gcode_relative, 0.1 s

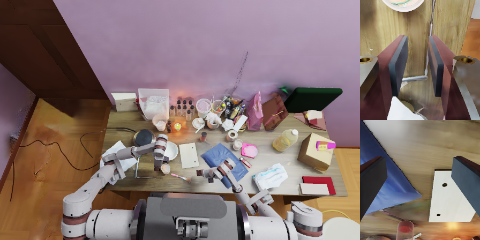R 296 -100 74, 28 6 -96, -19 98 0, 60. L 296 182 112, -16 17 -97, -99 -5 15, 19. Camera 2 24 1264, 46 3 -89, 5 -100 -1

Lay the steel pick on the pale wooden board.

T1 G91 G1 X-7.5 Y-5.8 Z3.9 A-0.2 B1.4 C0.0 S59.6
T2 G91 G1 X-10.8 Y10.2 Z-18.0 A0.8 B0.0 C-0.7 S18.7
